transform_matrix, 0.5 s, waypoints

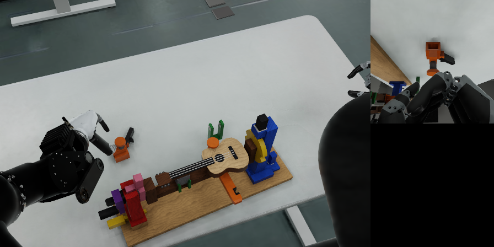R 441 -319 205, 44 90 -8, 89 -41 21, 32, tips -46 122 179, -51 176 197, -52 124 145, -72 130 134, -91 136 124. L 516 209 91, 12 -70 -71, 99 17 0, 44, tips 51 106 185, 54 185 196, 55 125 144, 76 130 135, 96 133 126. Camera -14 172 858, 56 -15 -82, -26 -97 0
right matrix: -0.153 0.887 0.436 0.441 0.159 -0.413 0.897 -0.319 0.975 0.207 -0.078 0.205; gripper: 0.032; thumb: -0.046 0.122 0.179; index: -0.051 0.176 0.197; middle: -0.052 0.124 0.145; ring: -0.072 0.130 0.134; little: -0.091 0.136 0.124
left matrix: -0.118 0.986 0.117 0.516 0.699 0.166 -0.696 0.209 -0.705 0.000 -0.709 0.091; gripper: 0.044; thumb: 0.051 0.106 0.185; index: 0.054 0.185 0.196; middle: 0.055 0.125 0.144; ring: 0.076 0.130 0.135; little: 0.096 0.133 0.126

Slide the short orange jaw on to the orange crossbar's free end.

right matrix: -0.154 0.887 0.436 0.441 0.159 -0.413 0.897 -0.319 0.975 0.207 -0.077 0.205; gripper: 0.036
left matrix: -0.118 0.986 0.122 0.522 0.699 0.170 -0.695 0.190 -0.705 0.003 -0.709 0.061; gripper: 0.050; index: 0.054 0.184 0.196
